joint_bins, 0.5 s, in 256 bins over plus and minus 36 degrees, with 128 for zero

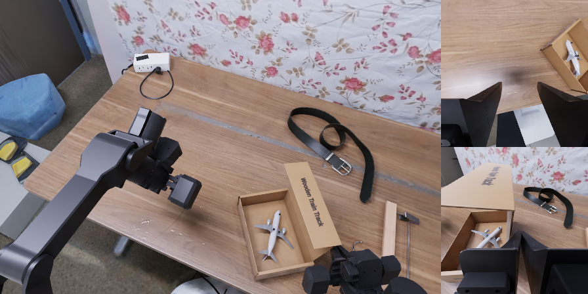R joints 2 83 38 20 -24 -10, 403 -162 147, 81 44 -39, 47 -88 -2, 0. L joints 1 101 93 -63 13 7, 395 217 173, 31 -23 -92, -17 -97 18, 50. Camera 143 13 783, 54 19 -82, 35 -94 1

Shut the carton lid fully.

140 120 128 114 128 124 0 128 128 128 128 128 128 149
